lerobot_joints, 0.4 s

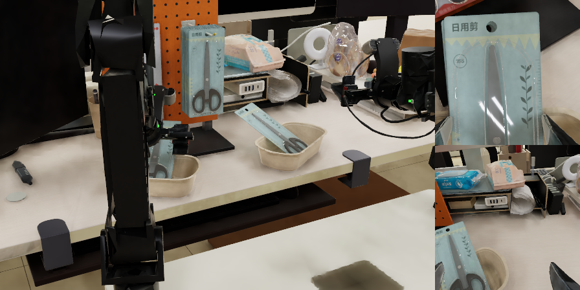R joints 19 21 8 6 18 7, 265 -269 170, 99 3 -13, 1 -100 -10, 88. L joints -21 90 44 3 8 8, 371 130 65, 61 -40 -69, -54 -84 0, 79. Camera -582 487 517, 81 -42 -40, -46 -89 0
{"right_j1.pos": 19.0, "right_j2.pos": 20.6, "right_j3.pos": 8.3, "right_j4.pos": 5.6, "right_j5.pos": 17.6, "right_j6.pos": 7.3, "right_grip.pos": 99, "left_j1.pos": -20.8, "left_j2.pos": 89.7, "left_j3.pos": 44.3, "left_j4.pos": 3.3, "left_j5.pos": 7.9, "left_j6.pos": 7.8, "left_grip.pos": 89}

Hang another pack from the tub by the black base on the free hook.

{"right_j1.pos": 19.0, "right_j2.pos": 20.6, "right_j3.pos": 8.3, "right_j4.pos": 5.6, "right_j5.pos": 17.6, "right_j6.pos": 7.3, "right_grip.pos": 100, "left_j1.pos": -22.9, "left_j2.pos": 82.8, "left_j3.pos": 44.1, "left_j4.pos": 2.1, "left_j5.pos": 3.7, "left_j6.pos": 4.7, "left_grip.pos": 77}
